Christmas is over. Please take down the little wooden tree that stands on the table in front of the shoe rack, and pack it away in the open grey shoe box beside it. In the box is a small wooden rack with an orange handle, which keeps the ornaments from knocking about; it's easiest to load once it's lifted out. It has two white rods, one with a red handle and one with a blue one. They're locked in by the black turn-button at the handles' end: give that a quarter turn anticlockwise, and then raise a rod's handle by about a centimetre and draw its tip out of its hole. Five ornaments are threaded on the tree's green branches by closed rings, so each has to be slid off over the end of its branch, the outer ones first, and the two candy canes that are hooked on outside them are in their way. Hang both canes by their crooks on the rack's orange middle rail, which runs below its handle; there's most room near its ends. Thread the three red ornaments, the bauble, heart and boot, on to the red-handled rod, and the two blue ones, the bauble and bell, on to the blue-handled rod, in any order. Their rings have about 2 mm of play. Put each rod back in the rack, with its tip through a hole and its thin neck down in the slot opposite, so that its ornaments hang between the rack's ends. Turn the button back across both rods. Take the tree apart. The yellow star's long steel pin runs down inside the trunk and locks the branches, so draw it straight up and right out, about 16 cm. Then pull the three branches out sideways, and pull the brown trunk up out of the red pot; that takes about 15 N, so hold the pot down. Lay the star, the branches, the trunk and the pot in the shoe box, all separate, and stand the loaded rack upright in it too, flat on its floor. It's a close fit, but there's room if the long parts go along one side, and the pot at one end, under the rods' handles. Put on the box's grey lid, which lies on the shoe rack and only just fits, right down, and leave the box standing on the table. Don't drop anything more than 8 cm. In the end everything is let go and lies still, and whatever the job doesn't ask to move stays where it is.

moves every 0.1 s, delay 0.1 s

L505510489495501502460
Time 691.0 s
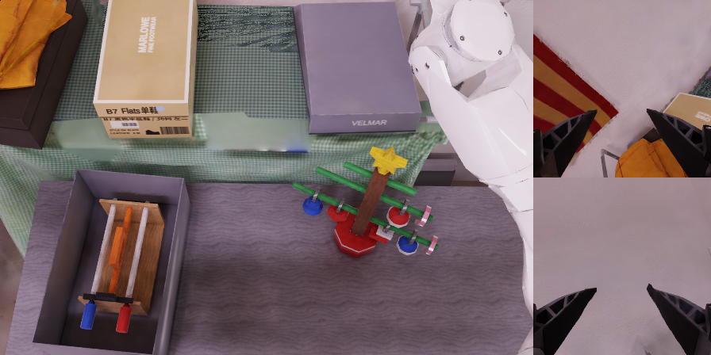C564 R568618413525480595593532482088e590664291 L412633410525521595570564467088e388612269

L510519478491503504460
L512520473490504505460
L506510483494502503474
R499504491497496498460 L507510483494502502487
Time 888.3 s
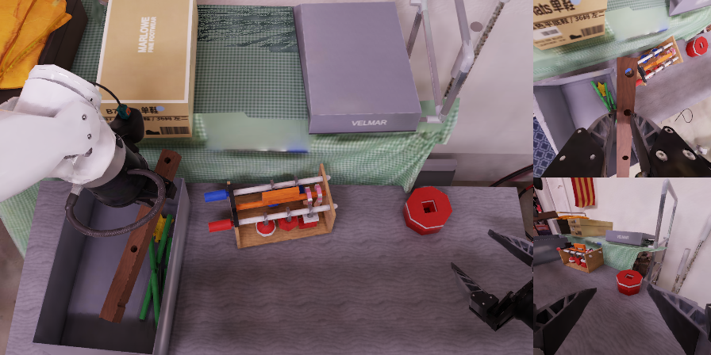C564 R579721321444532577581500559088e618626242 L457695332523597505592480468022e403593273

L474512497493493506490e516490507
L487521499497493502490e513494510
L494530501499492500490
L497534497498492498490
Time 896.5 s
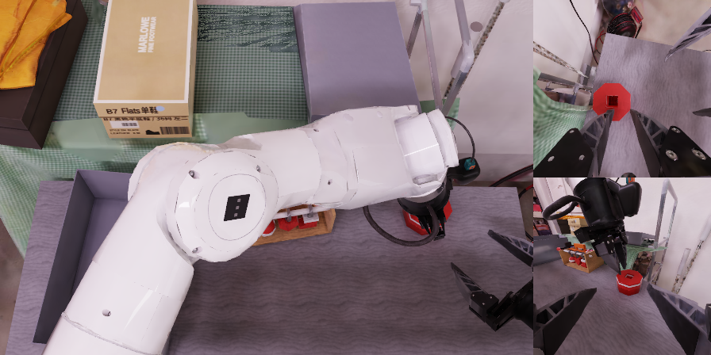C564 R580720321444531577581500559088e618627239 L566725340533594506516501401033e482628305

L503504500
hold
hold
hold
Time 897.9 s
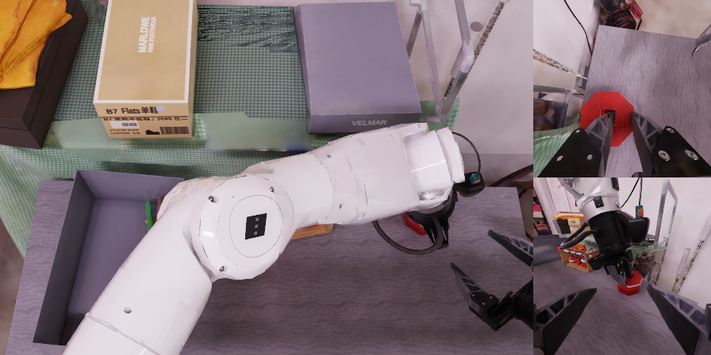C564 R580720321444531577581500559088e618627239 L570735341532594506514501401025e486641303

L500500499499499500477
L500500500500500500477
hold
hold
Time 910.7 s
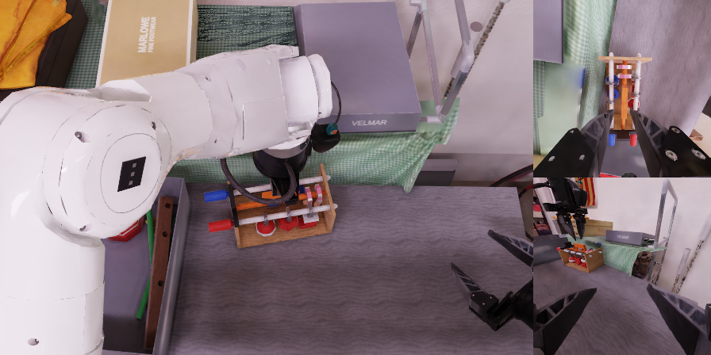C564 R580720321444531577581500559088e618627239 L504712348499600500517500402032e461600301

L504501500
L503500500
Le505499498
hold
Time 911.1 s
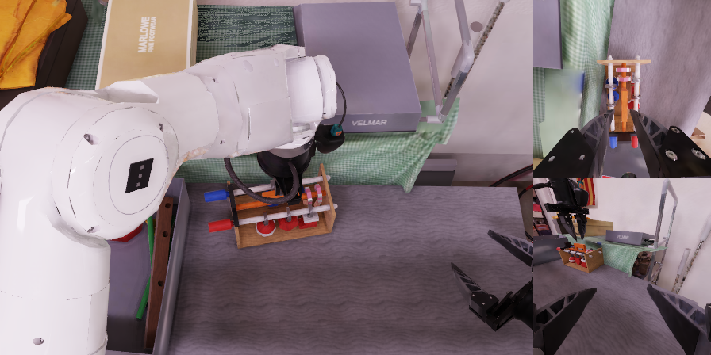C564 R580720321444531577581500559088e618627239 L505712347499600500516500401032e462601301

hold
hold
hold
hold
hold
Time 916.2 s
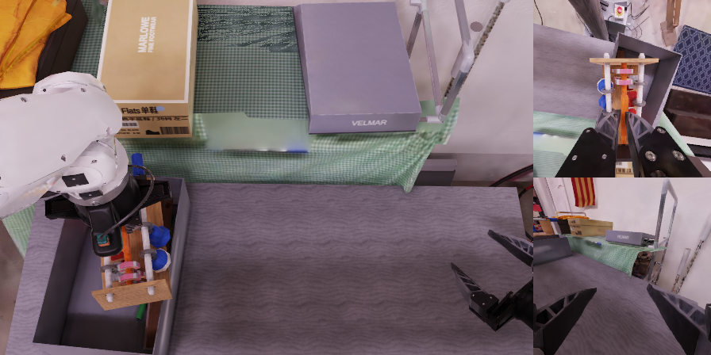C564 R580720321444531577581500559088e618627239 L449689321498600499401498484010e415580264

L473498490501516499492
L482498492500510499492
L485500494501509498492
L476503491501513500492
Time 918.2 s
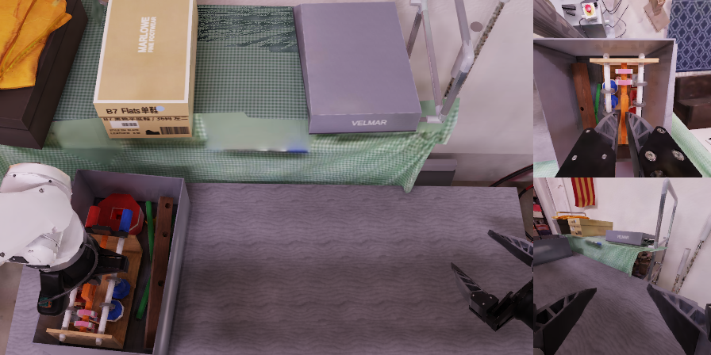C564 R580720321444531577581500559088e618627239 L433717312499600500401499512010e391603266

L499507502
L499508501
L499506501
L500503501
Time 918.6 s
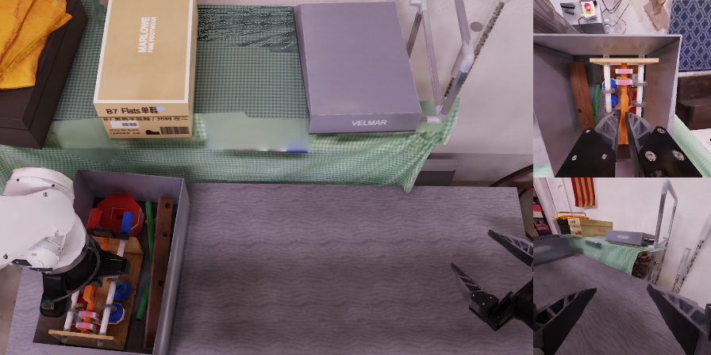C564 R580720321444531577581500559088e618627239 L433719312499600500401499512010e391604267

L500501502
hold
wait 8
L500500501500499500518
L500500501500499500518
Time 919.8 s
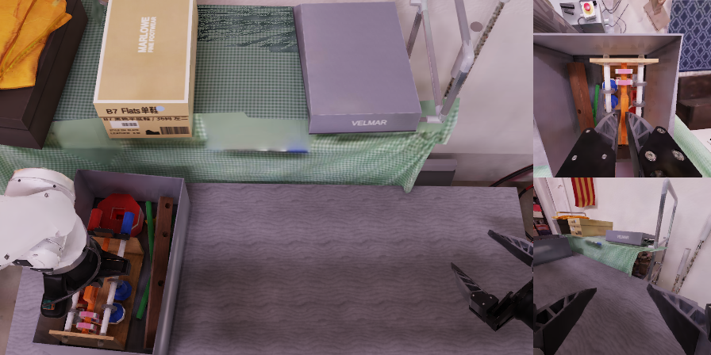C564 R580720321444531577581500559088e618627239 L433719312499600500401499512012e391605267

L499499501500500500514
L499499501
L500477502500499500500
L502456502499498499500
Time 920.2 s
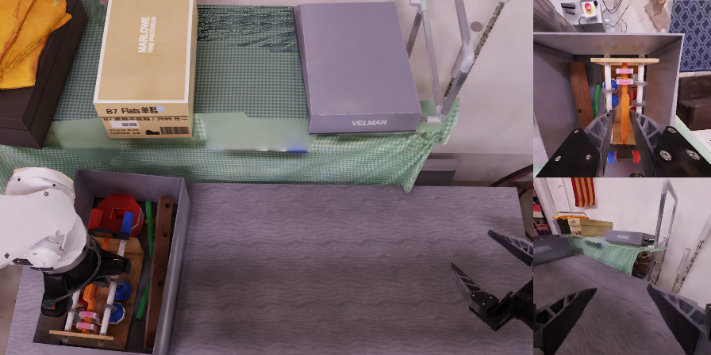C564 R580720321444531577581500559088e618627239 L433717311500600498401500511026e392603266

L509463512499493496500
L515482517497488494500
L519495517494486492500
L521500516492485491500
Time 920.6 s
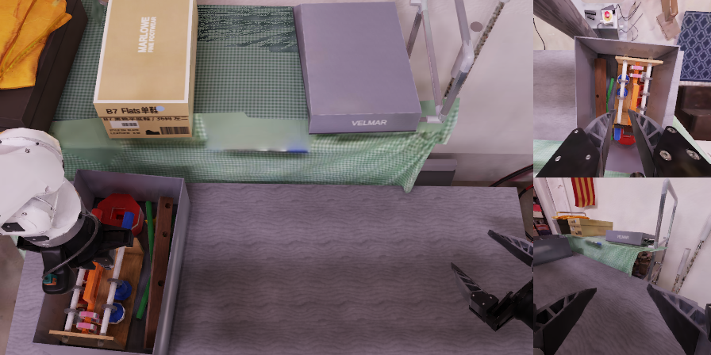C564 R580720321444531577581500559088e618627239 L440707316510599494401510496026e396598267

L521502516492485491500
L521502516492485491500
L522502516492485491500
L522502516492485491500
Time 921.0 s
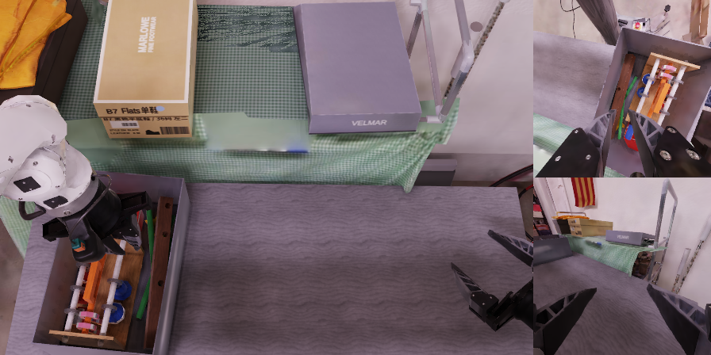C564 R580720321444531577581500559088e618627239 L450706322527595486407522472026e401598276

L522502516492485490500
L521502516492485490500
L522502515492485491500
L523502515492485491500
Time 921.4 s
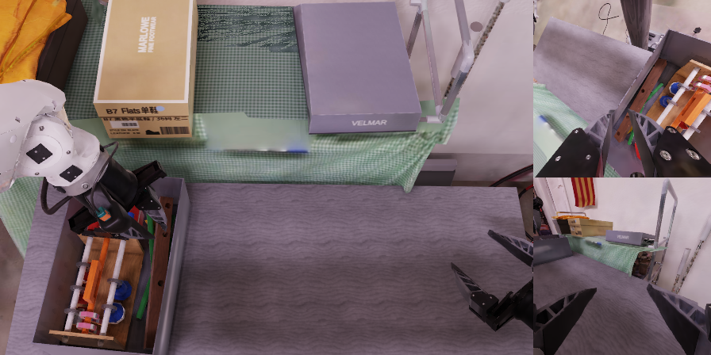C564 R580720321444531577581500559088e618627239 L460706328544588483420530449026e404600283

L523502515492485490500
L522502515492485490500
L522502515492485491500
L523502515492485491500
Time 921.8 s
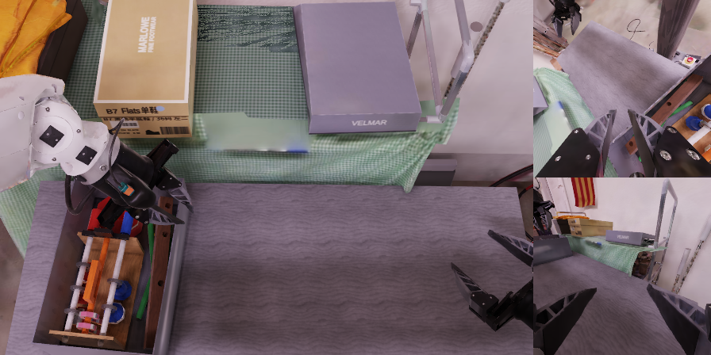C564 R580720321444531577581500559088e618627239 L470706335560579485438533429026e406604289

L523503515492485490500
L523503515492485490500
L523502515492485490500
L524502515492485490500
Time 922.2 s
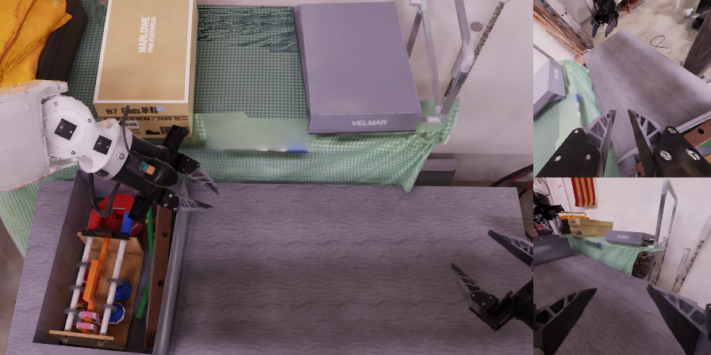C564 R580720321444531577581500559088e618627239 L480706341573568492461532414026e408609293

L523502514492485490500
L523502514492485490500
L524502515492485490500
L524502514491485489500
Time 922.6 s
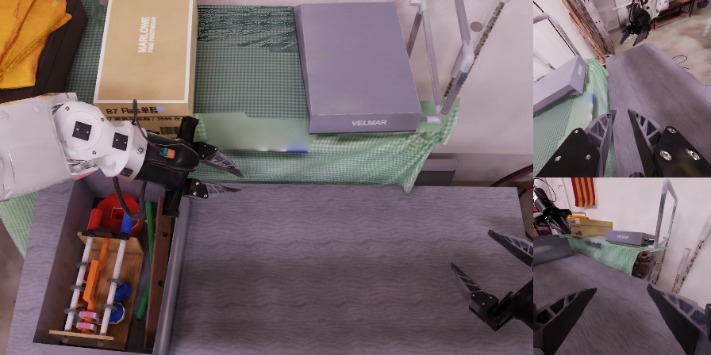C564 R580720321444531577581500559088e618627239 L490706348583556502486525404026e408615296

L524502514491486489500
L524502514492485490500
L524502514492485490500
L525502512492486490500
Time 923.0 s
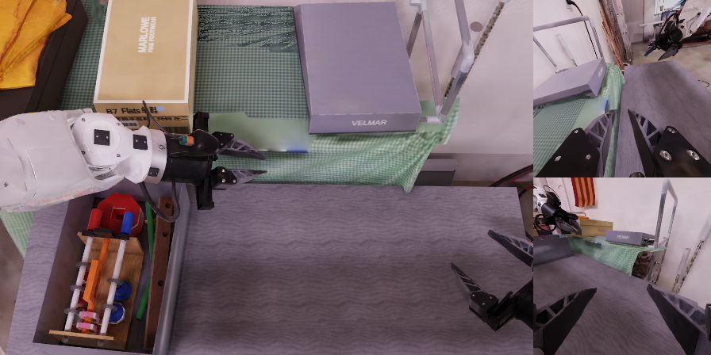C564 R580720321444531577581500559088e618627239 L500706354588544516511514402026e409621300

L524504514492487491500
L524504514493488491500
L519508517495493494500
L514510516497497497500
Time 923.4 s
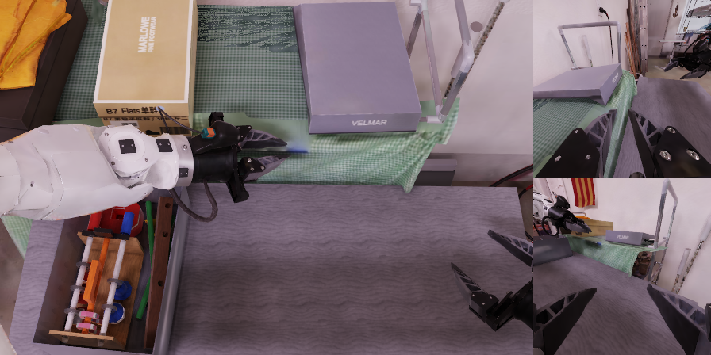C564 R580720321444531577581500559088e618627239 L509708361589536527528502404026e412627303

L510509516
L508508512
L506506510
L505505508
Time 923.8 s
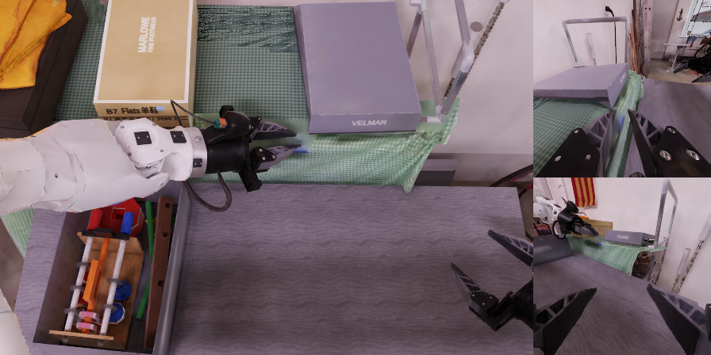C564 R580720321444531577581500559088e618627239 L512710367589535528530501405026e416631306

L504504507
L504504506
L503504505
L503504505
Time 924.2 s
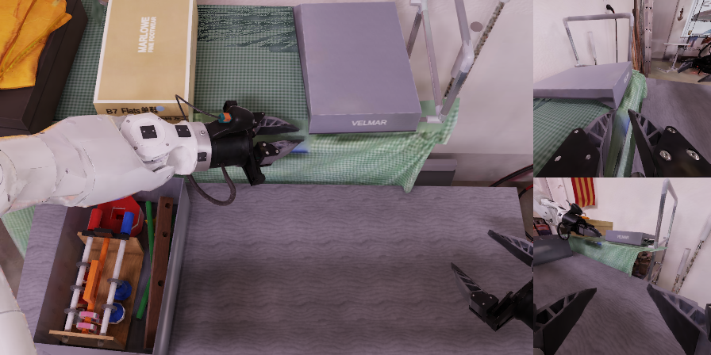C564 R580720321444531577581500559088e618627239 L513712370589535528530501405026e419633308

L503503505
L503502503
L502501500
hold
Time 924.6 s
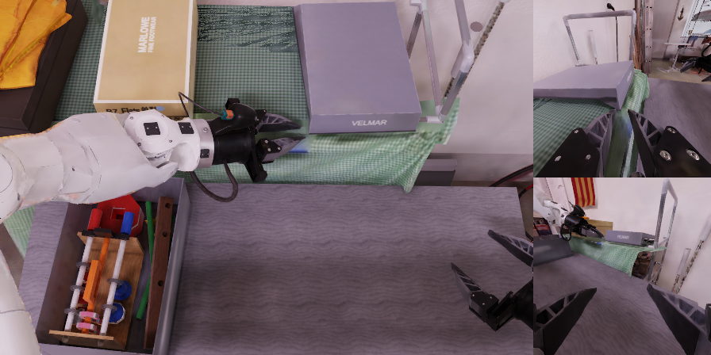C564 R580720321444531577581500559088e618627239 L513713371589535528530501405026e420635308

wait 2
L508501502499500499500
L514503505
L516503505
L514502504
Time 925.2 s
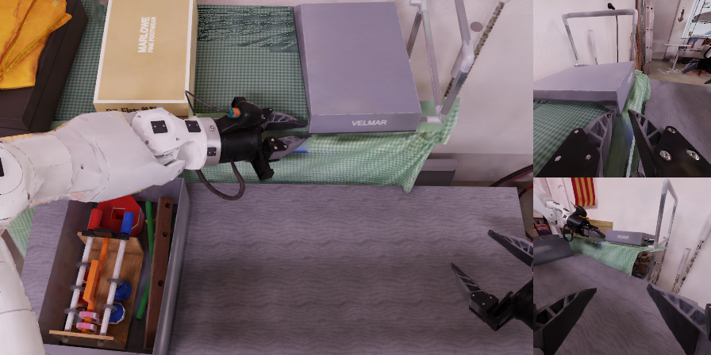C564 R580720321444531577581500559088e618627239 L517714372589535528530500405026e423636309

L513501503
L512501503
L509501494499503500500
L505500485500507500500
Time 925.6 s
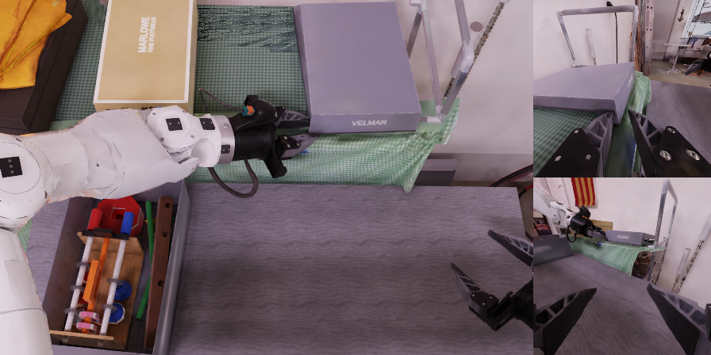C564 R580720321444531577581500559088e618627239 L522714372590535526528500404026e426637310

L503500481500509500500
L503500481500509500500
L502499483500508500500
L501498486500507500500
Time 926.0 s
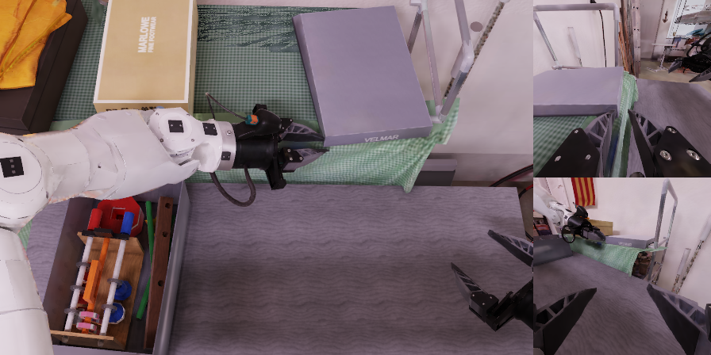C564 R580720321444531577581500559088e618627239 L523714364593535514516499401026e426637311

L501498490501506499500
L496498496501502499500
L492500500
L490500500500498500500
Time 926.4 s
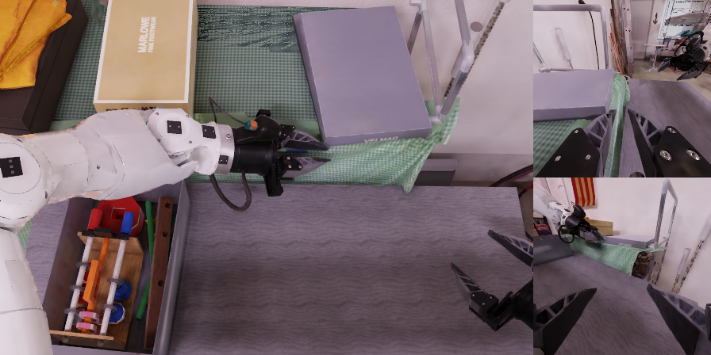C564 R580720321444531577581500559088e618627239 L523714361593534510511499401026e425637310

L492499501
L494498502502492499500
L496498503504485498500
L497499498503484497500
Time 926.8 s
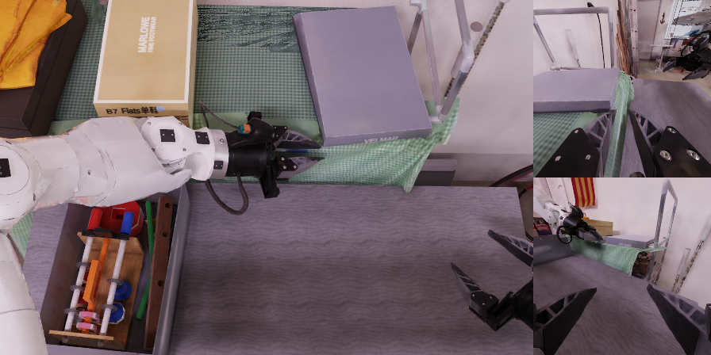C564 R580720321444531577581500559088e618627239 L521714363592533523524502403026e422636309

L497498498502484497500e498492498
L497499499502484497500e501493500
L499499499503484497500
L500499497503484497500
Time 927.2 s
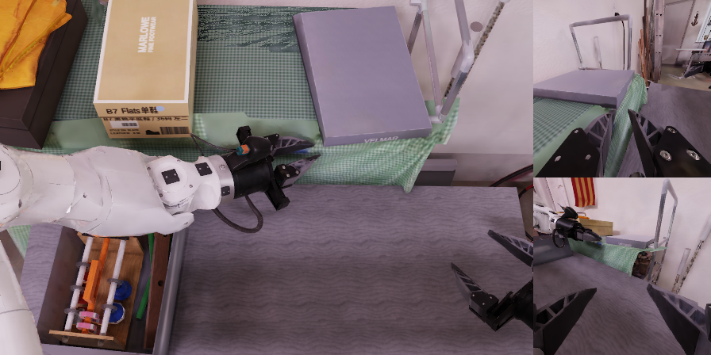C564 R580720321444531577581500559088e618627239 L519714364584527546547504412026e422634309

L500501496502484497500
L501502495502485497500
L502502496502485497500
L502501496502484497500
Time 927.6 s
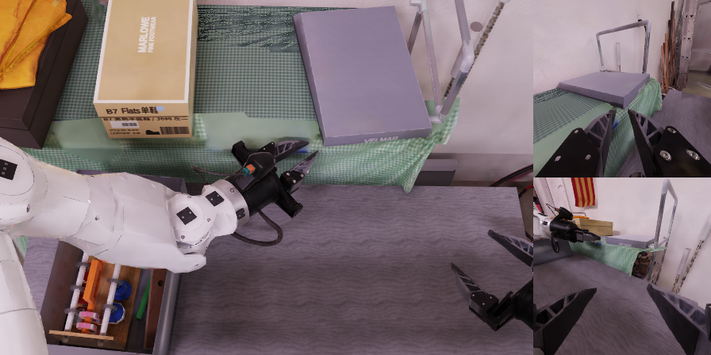C564 R580720321444531577581500559088e618627239 L518714364571521567568505427026e425636310

L502501496502484497500
L504502495513496513500e520503506
L505502495522506529500e526488507
L502499499526509535500
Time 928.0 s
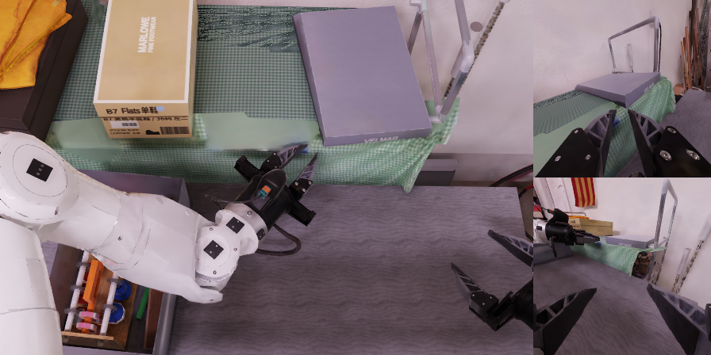C564 R580720321444531577581500559088e618627239 L517715363561519577571530437026e433637312

L504496500527510535500
L504497499528510536540
L504498499528510537540
L504497500528510538530
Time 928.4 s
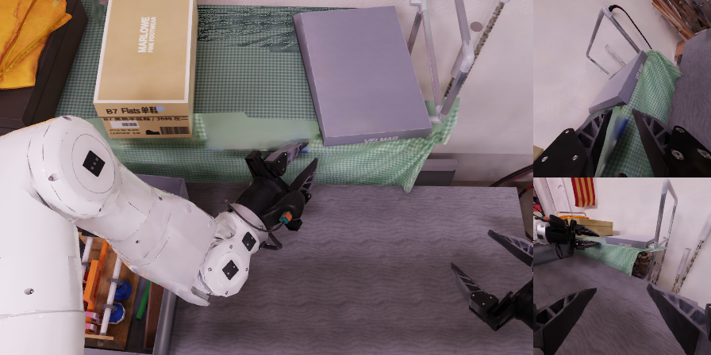C564 R580720321444531577581500559088e618627239 L517715363561519577534582454059e447630313

L504497500529510538511
L504497499517507522500
L504498499505503506500
L501498501
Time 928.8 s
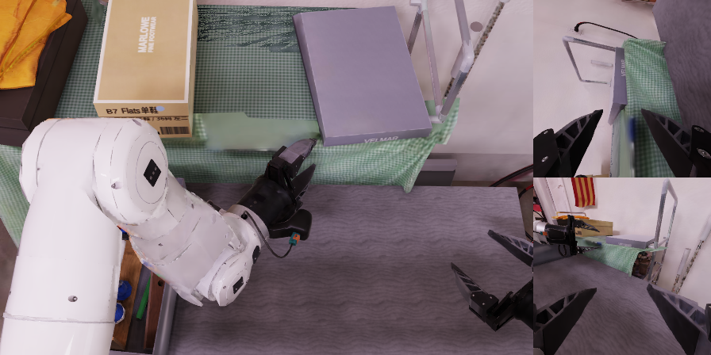C564 R580720321444531577581500559088e618627239 L518714363562518577501597475069e458627312

hold
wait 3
L507500504
L515501506500501500500
L520502506
